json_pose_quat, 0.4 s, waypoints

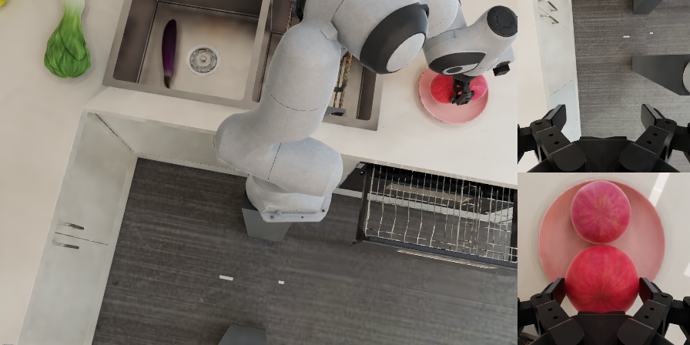R -405 -591 293, -5 -2 -100, -36 93 0, 82. L 334 242 534, 1 -1 -100, -100 2 -1, 85. Camera -6 -7 1498, 4 -21 -98, -98 -18 0
{"right": {"position": [-0.405, -0.591, 0.293], "rotation": [0.027, 0.184, -0.983, 0.005], "gripper": 0.082}, "left": {"position": [0.334, 0.242, 0.534], "rotation": [0.003, 0.701, -0.713, 0.007], "gripper": 0.085}}

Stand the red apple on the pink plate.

{"right": {"position": [-0.405, -0.592, 0.265], "rotation": [0.021, 0.185, -0.982, 0.005], "gripper": 0.042}}
